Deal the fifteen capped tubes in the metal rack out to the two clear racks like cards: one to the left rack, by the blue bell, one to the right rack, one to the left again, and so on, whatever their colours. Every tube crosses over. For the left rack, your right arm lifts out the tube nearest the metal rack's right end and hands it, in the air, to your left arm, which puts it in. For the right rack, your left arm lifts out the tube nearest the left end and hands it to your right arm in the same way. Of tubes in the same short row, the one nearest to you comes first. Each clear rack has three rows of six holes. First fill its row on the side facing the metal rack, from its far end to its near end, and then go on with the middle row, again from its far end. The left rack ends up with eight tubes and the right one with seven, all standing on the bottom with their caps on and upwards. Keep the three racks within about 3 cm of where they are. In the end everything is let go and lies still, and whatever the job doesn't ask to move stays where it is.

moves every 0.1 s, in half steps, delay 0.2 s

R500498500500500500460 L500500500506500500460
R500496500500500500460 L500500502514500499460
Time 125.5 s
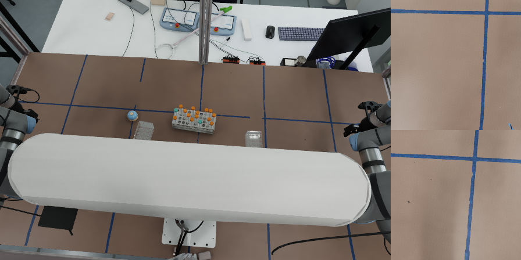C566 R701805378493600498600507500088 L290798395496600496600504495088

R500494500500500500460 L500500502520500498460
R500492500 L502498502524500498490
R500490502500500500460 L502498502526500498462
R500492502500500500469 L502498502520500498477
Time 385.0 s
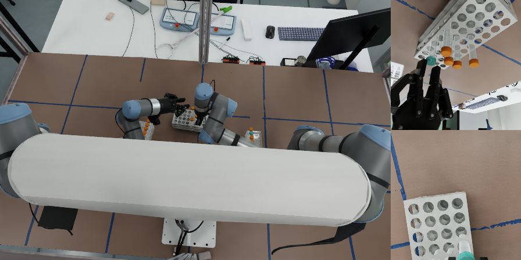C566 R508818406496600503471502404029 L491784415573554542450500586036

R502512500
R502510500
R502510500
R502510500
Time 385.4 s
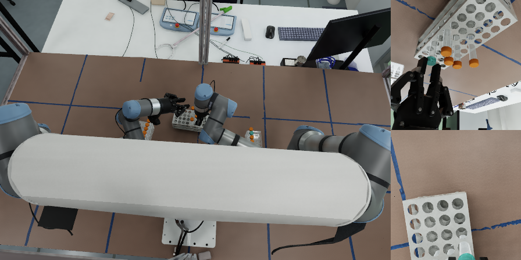C566 R508819406496600503471502404029 L491784415573554542450500586036

R502510502
R502510502
R502510502
R502508502
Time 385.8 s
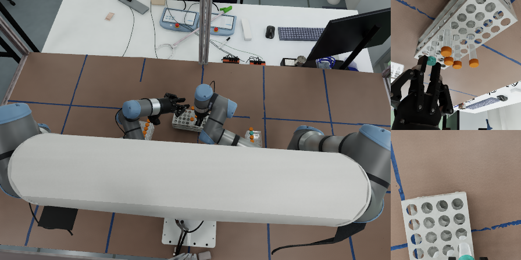C566 R508820406496600503471502404029 L491784415573554542450500586036

R502506500
R502506500
R502504500
hold
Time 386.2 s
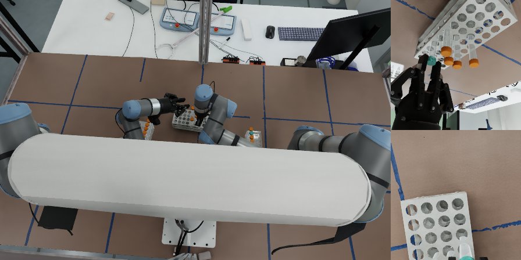C566 R508821406496600503471502404029 L491784415573554542450500586036

hold
hold
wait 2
R500500500502500500471
R500498500502500500471
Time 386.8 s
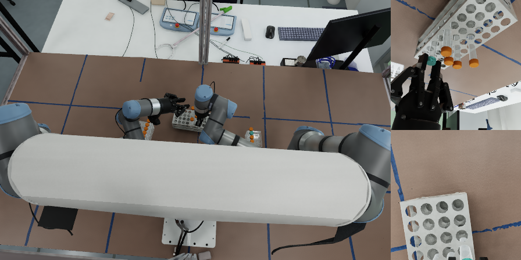C566 R508821406497600503470502404029 L491784415573554542450500586036

R498496502502500500471
R498492504
R496480506500498500480
R497470508500498500480
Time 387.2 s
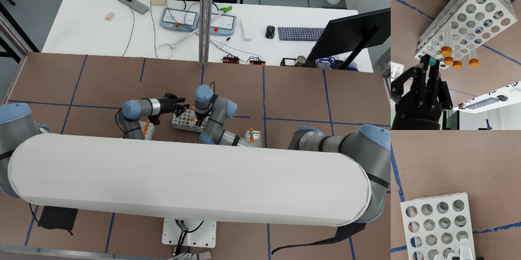C566 R508821406497600504470503405021 L491784415573554542450500586036

R495460510498498498480
R497452510
R497450508496498498490
R496448506496496498490
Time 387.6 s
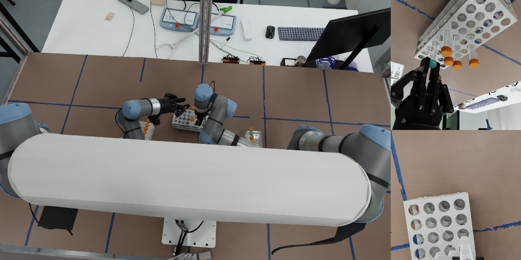C566 R508818407497600504471503404021 L491784415573554542450500586036

R496446506494494496490
R496446506494492496490
R496446506494492496490
R496446506496492496490
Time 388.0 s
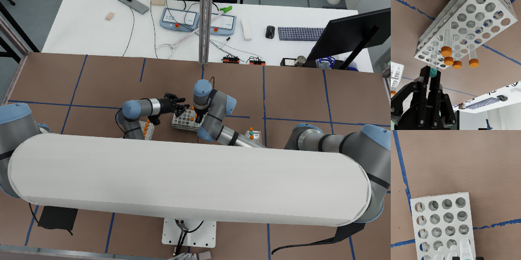C566 R508813407499600501473501404021 L491784415573554542450500586036

R496446506496492498490
R496446506498492500490
R498446504500490500490
R498446504500490500490
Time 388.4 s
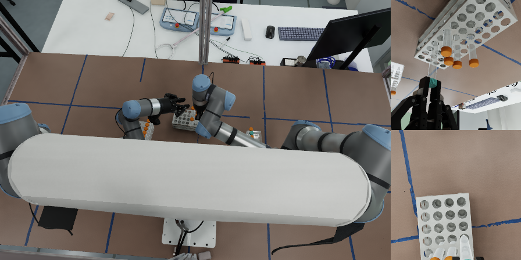C566 R507807408500600499476499403021 L491784415573554542450500586036

R498446502500490500490
R498446502500490500490
R498446502500492500490
R498446502500492502490
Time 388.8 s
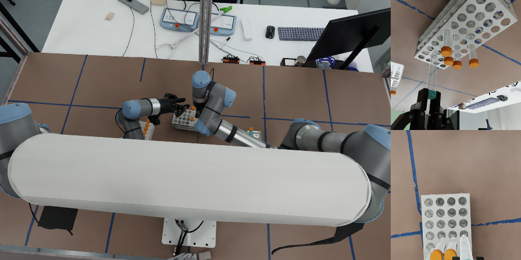C566 R507802408500600499480499402021 L491784415573554542450500586036

R498458504500494502490
R498468504
R498480504
R498486502
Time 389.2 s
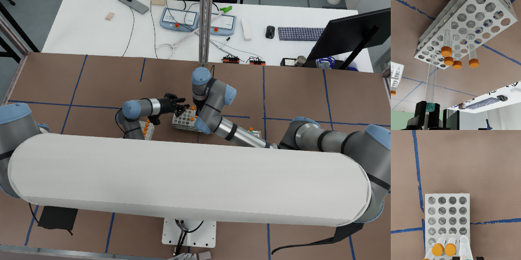C566 R507796408500600499483499401021 L491784415573554542450500586036

R498490502
R500492502
R500494502
R500496502
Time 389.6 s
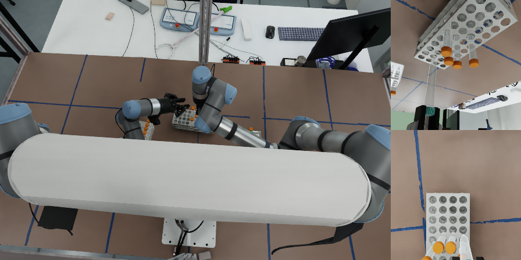C566 R507795408500600499484499401021 L491784415573554542450500586036

hold
hold
hold
hold
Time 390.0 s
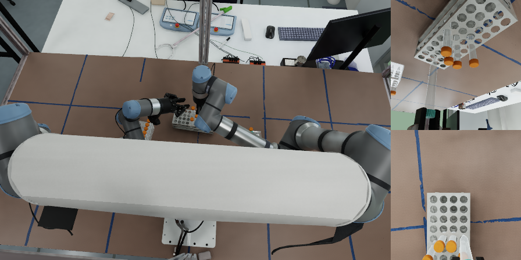C566 R507795408499600499484499401021 L491784415573554542450500586036

hold
R498498500500496500490
R492490505500488500490
R483476511500474500490
R471462520500460498490
R464448527500446498490
R456436531500436498490
R450426534500428500490
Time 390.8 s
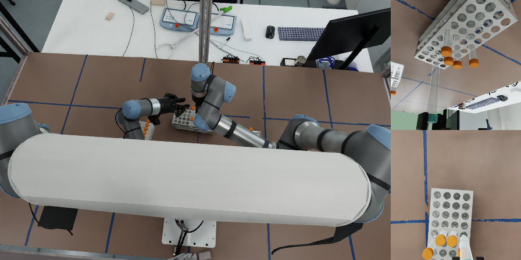C566 R505791410500600499496499400021 L491784415573554542450500586036

R448420534500424500490
R450420532500424500490
R454424530500430500490
R462434523500440500490
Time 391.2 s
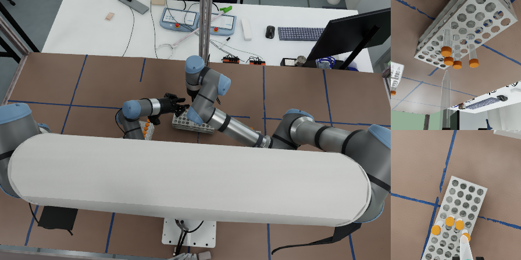C566 R499782414500600499526499403021 L491784415573554542450500586036

R471450518500456500490
R483468511500470500490
R490482507500484500490
R496492504500492500490
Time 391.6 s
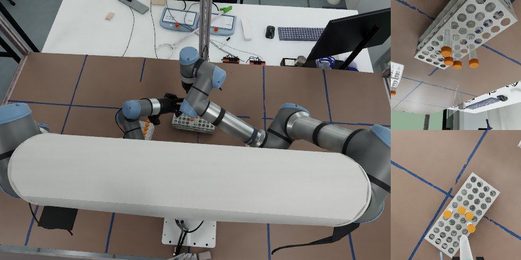C566 R494775417500600499548499412021 L491784415573554542450500586036

R498496502
hold
hold
hold
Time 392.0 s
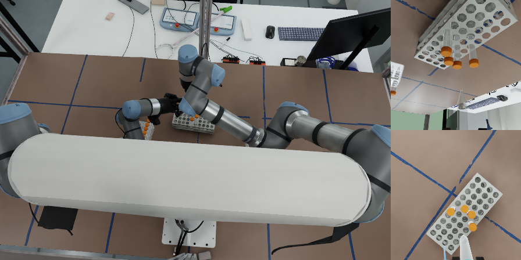C566 R494774417500600499551500414021 L491784415573554542450500586036

hold
L506490504
L513480507
L519472511
L523462514498500500500
L521464514
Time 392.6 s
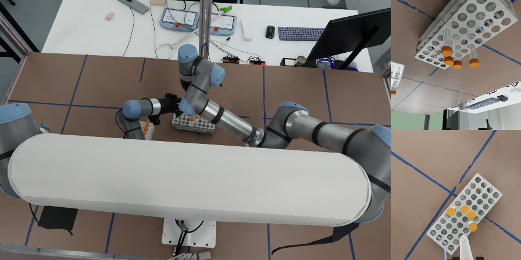C566 R494774417500600499551499414021 L492783415573554542450500587036

L517472511
L511480507
L506488506
L502492504
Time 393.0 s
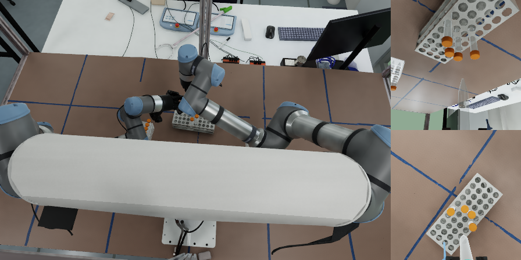C566 R494774417500600499551499414021 L494780416573555541450501587036

L502494502
hold
hold
hold
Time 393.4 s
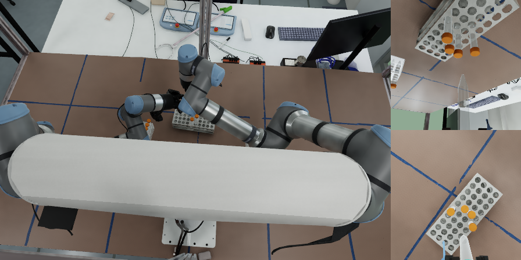C566 R494774417500600499551499414021 L495779417573555541450501587036

hold
hold
L498502500500500500464
L498502500500500500464
L498502500500500500464
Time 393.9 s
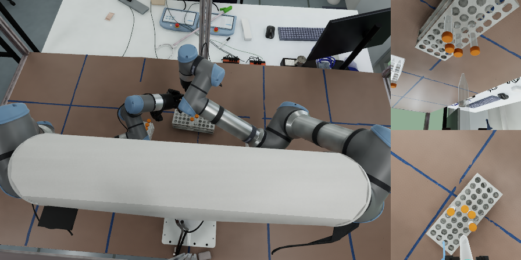C566 R494774417500600499551499414021 L495778417573555542450501586036

hold
L500502500500500500478
L500502500500500500486
L500502500500500500486
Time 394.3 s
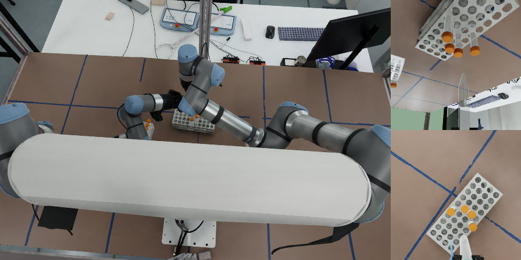C566 R494774417500600499551499414021 L495778417573554541450501587015

L500502500500500500486
R500500500500500500516
R500500500500500500516
R504490502500500500516
R506478504500500500516
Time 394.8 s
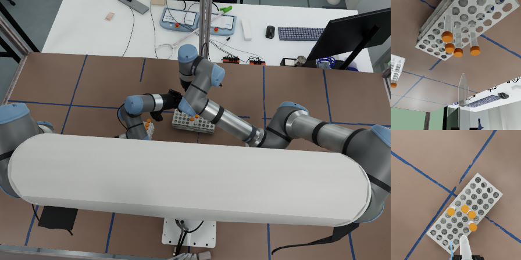C566 R494774417500600499551499414021 L495778417573554542450501587015

R506478504500500500514
R504480504
R500486502
R498492500
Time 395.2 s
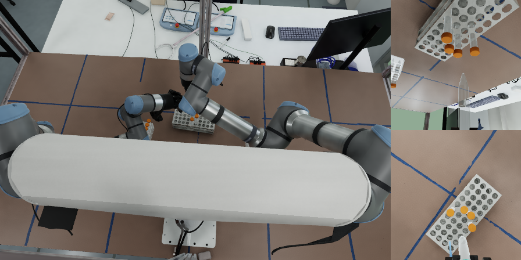C566 R494772417500600499551499414036 L494779417573555542450501586015

R498494500
hold
hold
hold
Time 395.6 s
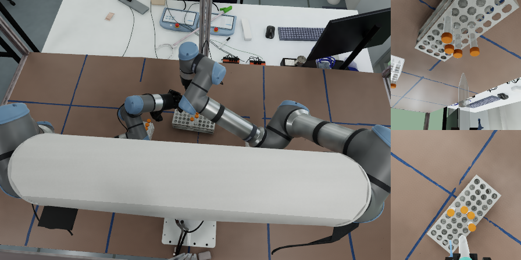C566 R494771417500600499551499414036 L495779417573555542450501587015

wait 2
L494508494500498500490
L474534480498492500490
L443570456498486500490
L404608427496476500490
L364634398496470500490
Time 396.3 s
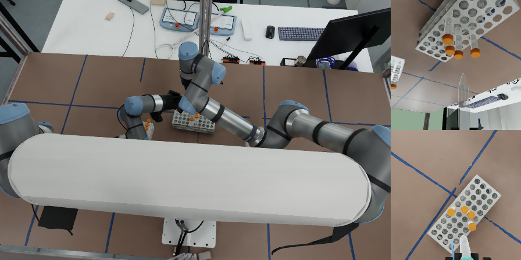C566 R494770417500600499551500414036 L493781415572555542449501586015

L326646373496464500490
L354612395498470500490
L331602387498468500490
L312584382500468500490
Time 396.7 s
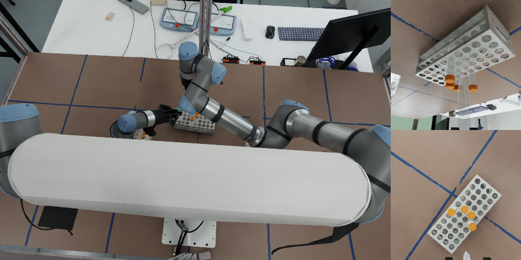C566 R494770417500600499551500414036 L477797403566556550438503579015

L290568378502466502490
L282546380504466502490
L291522396506470502490
L321504417506474502490
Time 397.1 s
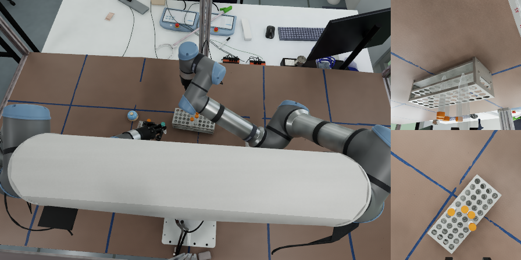C566 R494771417500600499551500414036 L455808389559556559428503569015

L363494442506480500490
L411492465504488500490
L446494482502492500490
L471496492
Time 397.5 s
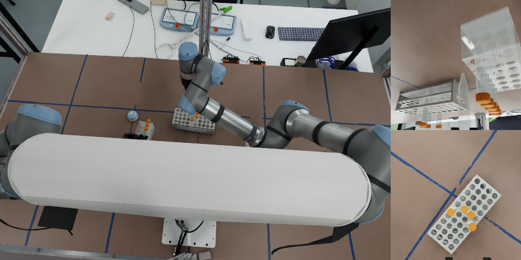C566 R494771417500600499551499414036 L434808379552555566421501562015

L486498497
L492498499
L496498500
hold
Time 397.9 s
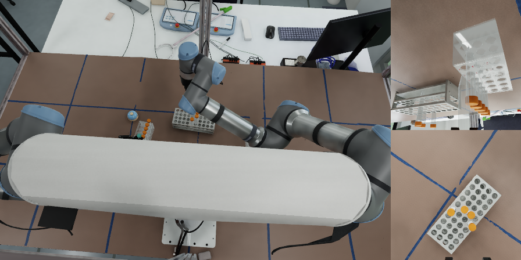C566 R494771417500600499551499414036 L431808378551554567420501561015

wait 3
R510506497500512500500 L500508504
R520512496500524500500 L500516506498500500490
R530518494500536500500 L500522506
R533518491500542500500 L500528506
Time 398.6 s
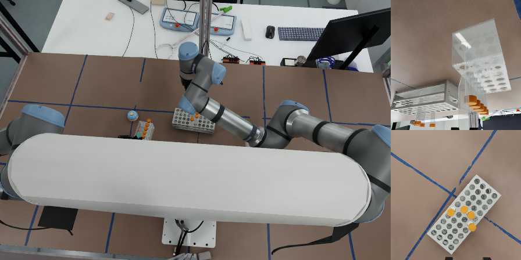C566 R495771417500600499549499413036 L431808378551554567420500560015

R537520491500546500500 L500530504
R539520491500548500500 L500530504
R540520493500550500500 L502530502
R542520493502550500500 L502530502
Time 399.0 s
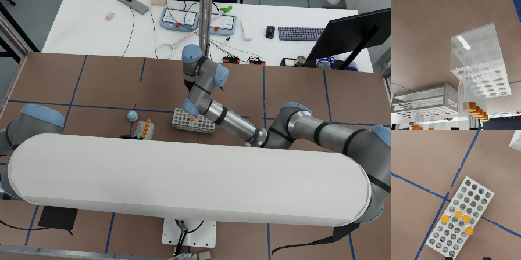C566 R499774416500600499532499405036 L431811378551555566420501560015

R542520493502552500500 L502530502
R542520493502552500500 L502530500
R542520493502552500500 L502532500
R542520495502550500500 L502532500
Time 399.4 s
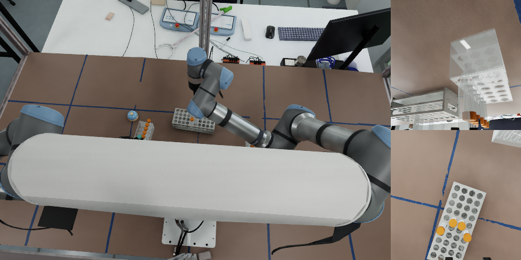C566 R504777415501600499512499401036 L431815379551555566420501560015

R540518495500550500500 L502530500
R538518495500550500500 L502528500
R536516495500550500500 L502526500
R532514496500550502500 L502524500
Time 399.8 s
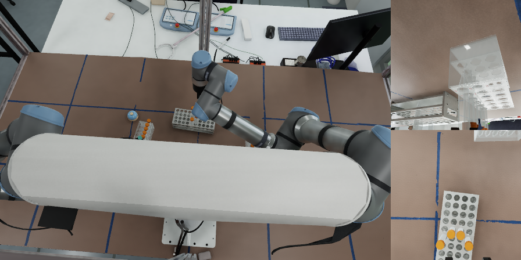C566 R509779414501600499490499400036 L431818379551555566420501560015

R530514496502550502500 L502522500
R526512496502552502500 L502520500
R524510496502552500500 L502518500
R522508496502552500500 L502518500
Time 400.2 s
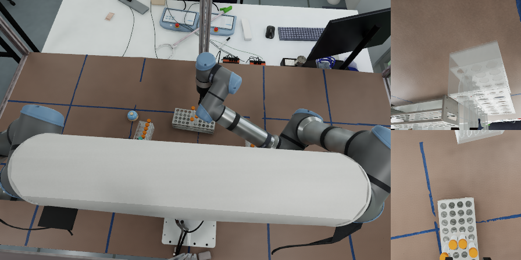C566 R512782413500600499470499405036 L431821379551555566420501560015

R520508498504548506500 L502516500
R518506499507544512500 L502514500
R514506501513540519500 L502514500
R512504501518536525500 L502512498
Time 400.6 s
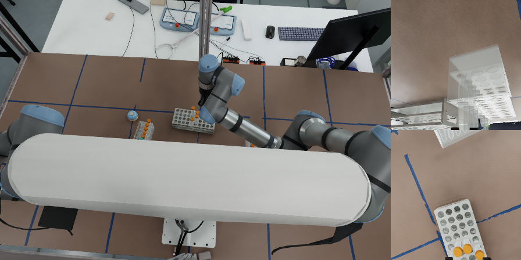C566 R515783412499600500450500413036 L431823379551555566420501560015

R510502501522528530500 L504510498
R510502501525520536500 L504510498
R506502500529512538500 L504508500
R506500498529506540500 L502508500
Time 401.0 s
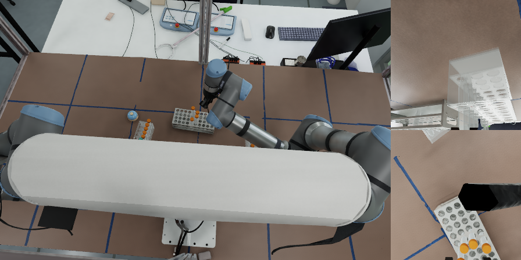C566 R517784413489599509439500421036 L431824379551555566420501560015

R504500498531502540500 L502508500
R504498498531502540500 L502508500
R502498498533500540500 L502508500
R502498498533500540500 L502506500498502500490
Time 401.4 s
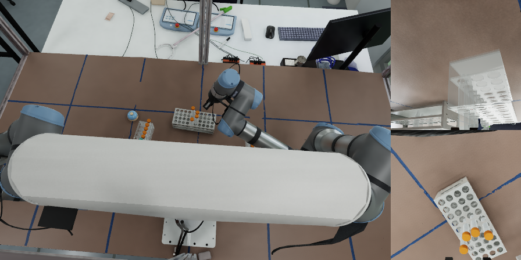C566 R517785413474594521437500423036 L431825379551555566420501560015

R502496498533500540500 L502506500
R502496498533500540500 L504506500
R504496498531500542500 L502506502498500502490
R504496498531500542500 L504506502
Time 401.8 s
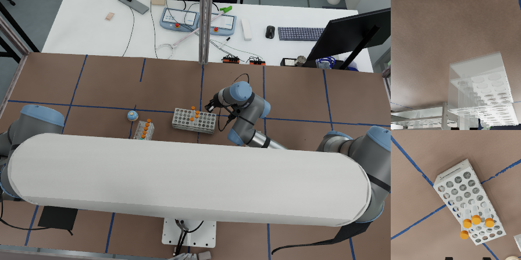C566 R518785413460585534437500423036 L431826379551555566421501561015

R504496498531500542500 L502506502
R504498500533500540500 L502506502
R504498500533500540500 L502504500498500502490
R506498500533500540500 L502504500
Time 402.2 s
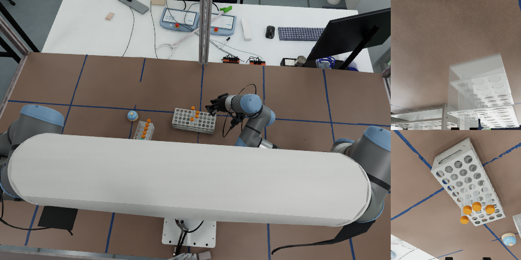C566 R518785413446572544437500423036 L431826379550556566420501561015

R504498498524500530500 L502504500
R504498498516500521500
R502498498509500511500
R502498500504500506500
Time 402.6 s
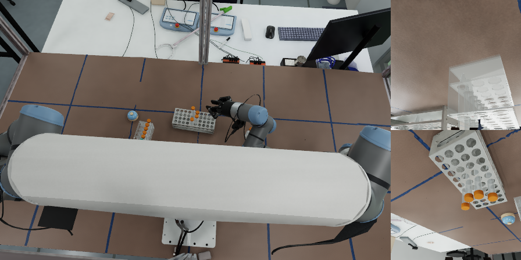C566 R518785413437557552437500423036 L431827379550557565420500561015

R500500500
hold
hold
L500500500500500500514
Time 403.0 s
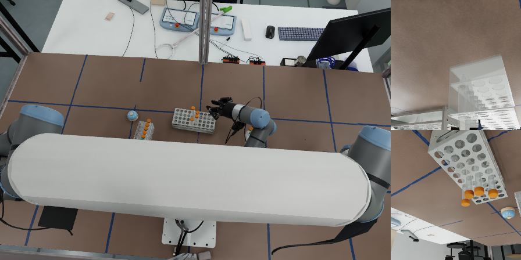C566 R519785413435555553437500423036 L431827379550557565420501561015

L500500500500500500514
L493496492500500500514
L487492483500500500514
L482484477494500504509
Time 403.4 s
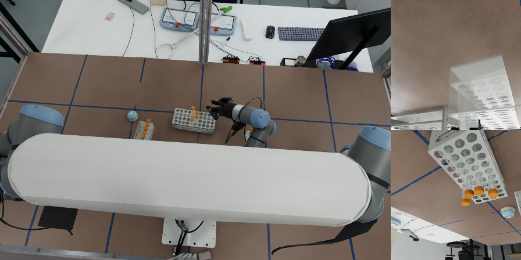C566 R519785413435554553437500423036 L431827379550557565420501561020

L478478476491500509500
L480474477477500518500
L482470479466500527500
L485466485458500531500
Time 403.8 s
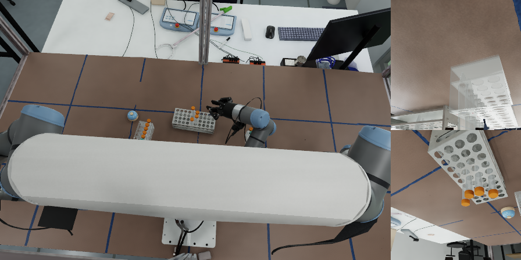C566 R519785413435555553437500423036 L430825376549560564420501561029

L487462489455500536500
L489460493455506538500
L490458495455514538500
L490458497457522539500
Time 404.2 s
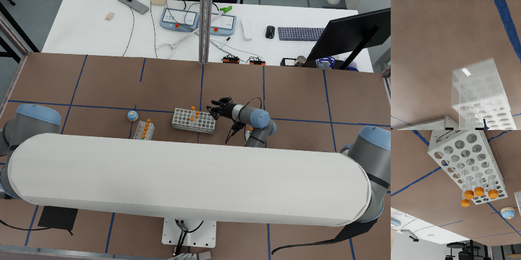C566 R519785413435555553437500423036 L429821375540576552421501561029

L494456496457530537500
L496458498461536537500
L500458498463540537500
L502458498465542537500
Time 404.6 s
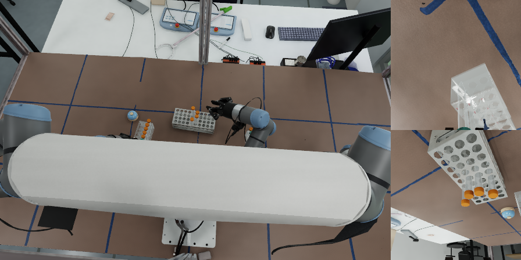C566 R519785413435555553437500423036 L428816375531589533427500569029

L504460500467544539500
L506460500469544538500
L508460499471546540500
L508468499478534530500
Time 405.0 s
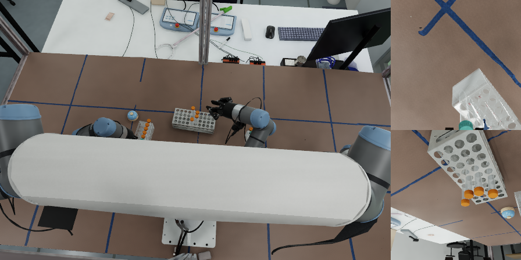C566 R519785413435555553437500423036 L428811375520597515441499581029

L506476500486524521500
L502486500491512511500
L500492500496506506500
hold
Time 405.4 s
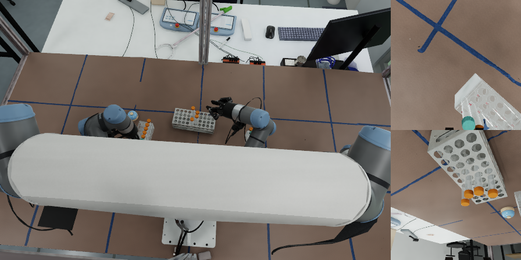C566 R519785413435555553437500423036 L429808375509599505452500588029

hold
hold
hold
hold
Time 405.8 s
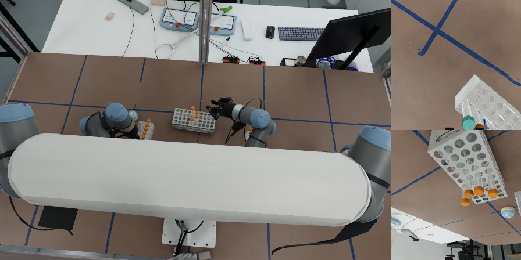C566 R519785413435555553437500423036 L429807375508600504453500588029

hold
L508508505500502500500
L530522520500506500500
L561542543498514502500
L602562570498524506500
L644572595497534508500
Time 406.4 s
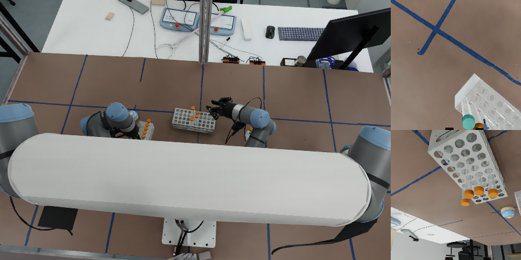C566 R519785413435555553437500423036 L431809376508600504455500589029

L683572616497540510500
L718560628495546510500
L676540601497536508500
L692522600497538508500
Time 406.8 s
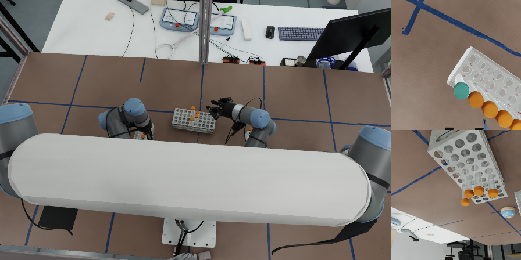C566 R519785413435555553437500423036 L449817388505600502468500595029

L700502595495538508500
L712484594495540508500
L709468586495540508500
L686458572494534506500
